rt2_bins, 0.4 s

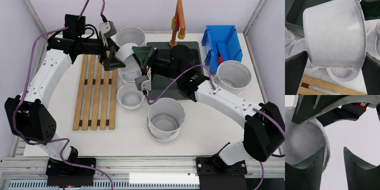R 337 37 330, 34 94 -6, 6 4 100, 30. L 358 92 285, 23 -90 -37, -96 -27 7, 77. Camera -171 1 943, 48 1 -88, 0 -100 -1

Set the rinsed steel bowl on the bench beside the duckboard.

0 111 94 123 128 146 121 166 138 142 122 127 133 143 149
